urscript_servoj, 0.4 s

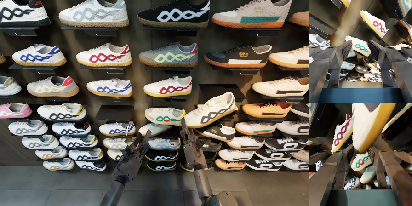R joints 94 -85 -124 -101 -69 33 117, 526 -153 267, 100 6 3, 6 -70 -71, 35. L joints -66 -90 154 -110 94 43 -108, 456 45 267, 95 -30 -11, -18 -78 60, 46. Torso joints 28. Base. Camera 51 -1 810, 75 0 -66, 0 -100 0
servoj([1.6358, -1.4857, -2.1632, -1.7552, -1.2085, 0.5691, 2.0439]) # right
rq_move(159) # right
servoj([-1.1490, -1.5756, 2.6857, -1.9174, 1.6368, 0.7539, -1.8822]) # left
rq_move(128) # left
set_torso([0.028])
set_base([0.000, 0.000, 0.0000])

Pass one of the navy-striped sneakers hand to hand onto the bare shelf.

servoj([1.6377, -1.4851, -1.9843, -2.0141, -0.7066, 0.6409, 1.8273]) # right
rq_move(255) # right
servoj([-1.1278, -1.5858, 2.6369, -1.8655, 1.6777, 0.7237, -1.4857]) # left
rq_move(98) # left
set_base([0.000, 0.000, -0.0005])
